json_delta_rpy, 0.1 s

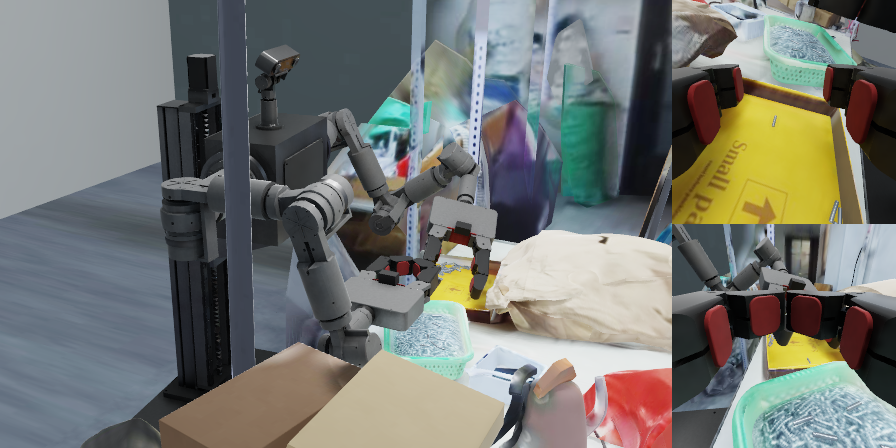R 462 -18 153, 12 99 3, 99 -12 -1, 1. L 529 71 73, 11 -92 -38, -97 -18 17, 106. Base. Head 0 30. Camera 891 -1706 884, -33 88 -34, 94 35 0

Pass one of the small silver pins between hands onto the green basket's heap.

{"right": {"grip": 0.00}, "left": {"position": {"x": 0.7, "y": 0.0, "z": -2.6}, "rotation": {"roll": -1.6, "pitch": -1.5, "yaw": -1.1}}}
